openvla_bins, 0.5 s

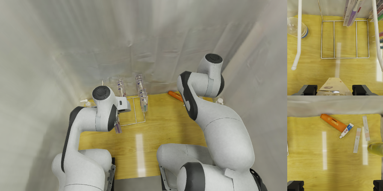R 287 -13 891, 1 49 87, 100 -7 3, 78. L -167 97 875, -2 38 92, 99 -14 8, 41. Camera 1126, -1 -48 -88

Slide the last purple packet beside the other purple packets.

128 128 128 128 128 128 255 158 123 132 143 126 130 119
